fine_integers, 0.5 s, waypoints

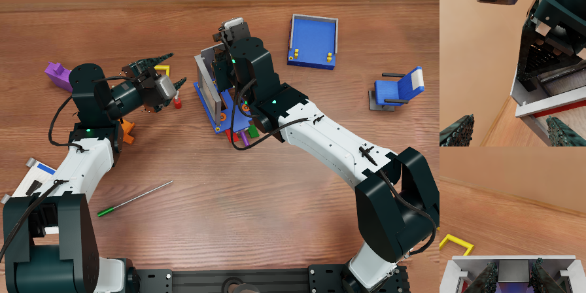R 473 25 210, 83 34 -45, 37 -93 -1, 22. L 416 125 235, 60 -79 -13, -68 -42 -60, 49. Camera 18 46 899, 33 -1 -95, -3 -100 0
47326,2547,20964,-24664,-4682,-15201,2197,41611,12546,23490,15793,-15724,19435,4908

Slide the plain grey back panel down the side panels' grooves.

47319,2660,19521,-24699,-4619,-15211,1958,41609,12546,23473,15802,-15743,19411,4980
